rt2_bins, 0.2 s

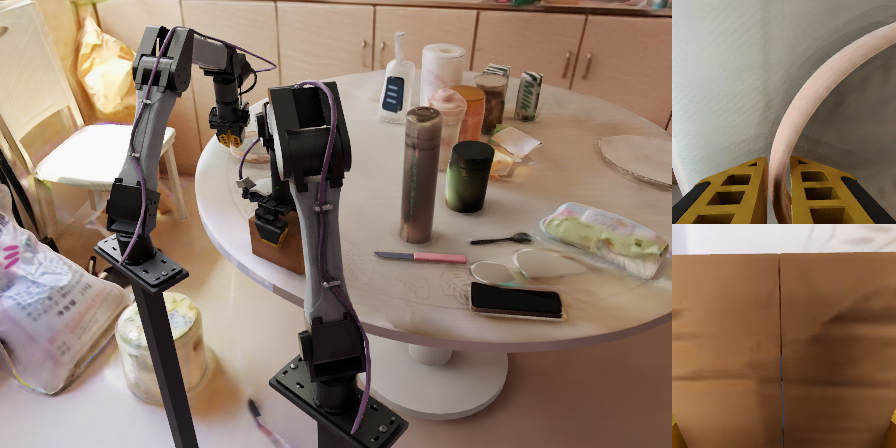R 208 45 62, 0 2 -100, 99 12 0, 72. L 426 473 27, 11 12 -99, 59 -81 -4, 9. Camera -427 -637 730, 61 54 -57, 66 -75 0

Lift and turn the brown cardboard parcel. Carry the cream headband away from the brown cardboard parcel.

0 128 128 128 128 128 128 102 128 128 124 128 128 128 255
